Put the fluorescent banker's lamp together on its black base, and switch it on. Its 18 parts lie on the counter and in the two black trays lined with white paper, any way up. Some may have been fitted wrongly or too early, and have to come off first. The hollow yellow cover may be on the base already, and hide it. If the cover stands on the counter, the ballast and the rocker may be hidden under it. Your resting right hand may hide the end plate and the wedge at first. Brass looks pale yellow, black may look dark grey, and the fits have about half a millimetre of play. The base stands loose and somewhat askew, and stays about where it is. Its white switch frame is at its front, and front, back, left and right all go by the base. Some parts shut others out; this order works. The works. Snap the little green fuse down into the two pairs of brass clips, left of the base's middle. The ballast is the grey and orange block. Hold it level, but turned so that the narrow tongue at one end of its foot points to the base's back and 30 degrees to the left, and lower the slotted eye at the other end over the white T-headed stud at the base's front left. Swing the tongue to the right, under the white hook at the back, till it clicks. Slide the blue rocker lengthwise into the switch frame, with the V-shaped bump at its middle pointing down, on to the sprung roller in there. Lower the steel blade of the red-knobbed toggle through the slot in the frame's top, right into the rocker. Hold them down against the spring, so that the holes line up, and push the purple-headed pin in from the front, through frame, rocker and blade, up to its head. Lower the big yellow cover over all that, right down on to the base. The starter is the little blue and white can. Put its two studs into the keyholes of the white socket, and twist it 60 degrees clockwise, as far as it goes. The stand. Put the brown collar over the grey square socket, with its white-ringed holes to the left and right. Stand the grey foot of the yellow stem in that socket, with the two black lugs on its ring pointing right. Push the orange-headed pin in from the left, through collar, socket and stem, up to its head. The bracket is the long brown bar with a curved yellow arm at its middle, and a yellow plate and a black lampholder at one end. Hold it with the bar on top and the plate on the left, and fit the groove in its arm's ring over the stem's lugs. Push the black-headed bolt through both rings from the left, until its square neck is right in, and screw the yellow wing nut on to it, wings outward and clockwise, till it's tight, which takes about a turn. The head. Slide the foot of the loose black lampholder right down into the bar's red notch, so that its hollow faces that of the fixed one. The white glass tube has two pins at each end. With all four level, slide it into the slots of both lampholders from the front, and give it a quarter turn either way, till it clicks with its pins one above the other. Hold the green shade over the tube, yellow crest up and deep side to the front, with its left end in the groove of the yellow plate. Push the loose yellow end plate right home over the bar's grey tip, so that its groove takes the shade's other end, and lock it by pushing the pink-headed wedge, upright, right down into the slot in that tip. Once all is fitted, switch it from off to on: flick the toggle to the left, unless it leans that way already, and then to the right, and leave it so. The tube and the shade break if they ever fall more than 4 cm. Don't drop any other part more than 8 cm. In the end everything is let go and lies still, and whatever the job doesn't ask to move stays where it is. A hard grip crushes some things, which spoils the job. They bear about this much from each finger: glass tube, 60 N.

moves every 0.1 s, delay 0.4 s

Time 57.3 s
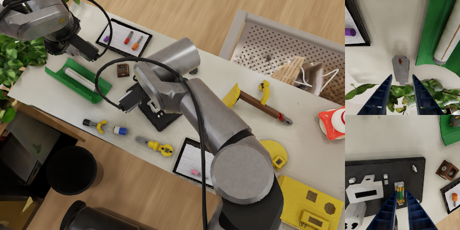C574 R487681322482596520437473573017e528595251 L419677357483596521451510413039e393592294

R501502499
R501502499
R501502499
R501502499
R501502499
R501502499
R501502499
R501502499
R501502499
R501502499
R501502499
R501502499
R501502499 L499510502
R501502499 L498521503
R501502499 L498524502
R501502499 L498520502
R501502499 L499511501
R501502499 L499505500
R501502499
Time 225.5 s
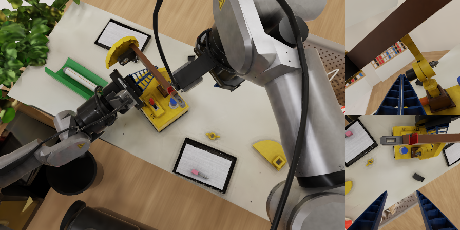C574 R526640310491599509430487570055e543575239 L491656329577482561561550438002e384655247

R505555465495481498500e511511489
R502540474497488499500e507504492
R504526480497493499500
R502512491499497500500
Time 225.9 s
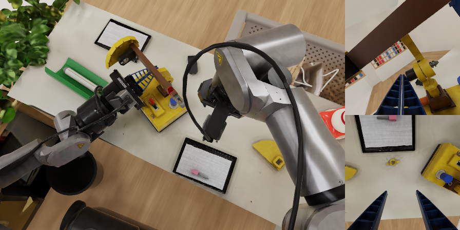C574 R531663296496600498405497531055e550582234 L491656329577482561561550438002e384655247

R502505495
R502501499
hold
hold
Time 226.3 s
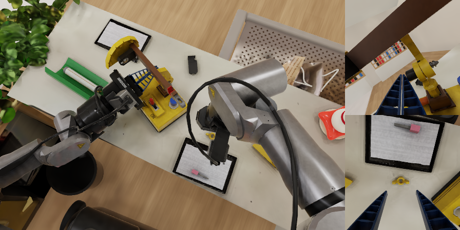C574 R532675289497600495402498519055e552585232 L491656329577482561561550438002e384655247

R500512499
R500522498
R499524496
R500521497
R500512499
